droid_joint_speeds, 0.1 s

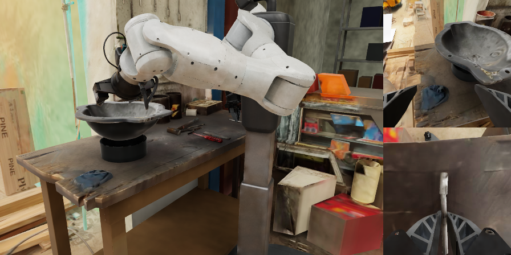R joints -132 44 82 -131 -19 -16 28, 170 -290 34, -22 0 -98, 23 97 -5, 6. L joints 145 -44 -169 -100 -32 28 -79, 258 505 263, 71 -40 -57, -49 -87 0, 80. Camera -250 1081 416, 42 -86 -29, -90 -44 0

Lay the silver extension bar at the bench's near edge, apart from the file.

[0.04, -0.15, -0.09, -0.11, -0.14, -0.02, 0.02, 1.00, 0.00, 0.00, 0.00, 0.00, 0.00, 0.00, 0.00, 0.00]
